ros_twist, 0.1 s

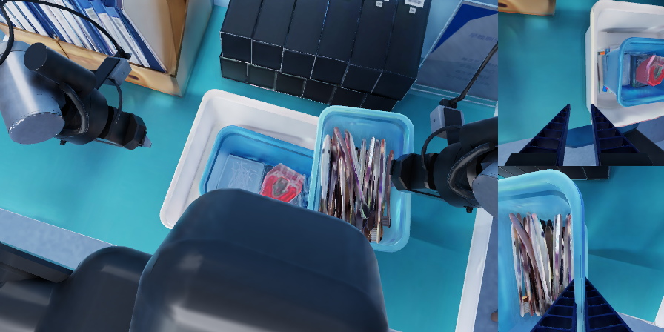R 334 -196 229, 17 31 -94, 14 -95 -28, 10. L 291 248 194, 22 -30 -93, -3 -95 30, 30. Camera 67 -18 1032, 27 8 -96, 28 -96 0

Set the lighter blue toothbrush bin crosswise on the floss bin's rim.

right_twist: {linear: {x: -0.037, y: 0.257, z: -0.007}, angular: {x: 0.01, y: -0.01, z: -0.42}}
right_gripper: {position: 0.000}
left_twist: {linear: {x: 0.000, y: 0.000, z: 0.000}, angular: {x: 0.00, y: 0.00, z: 0.00}}
left_gripper: {position: 0.030}
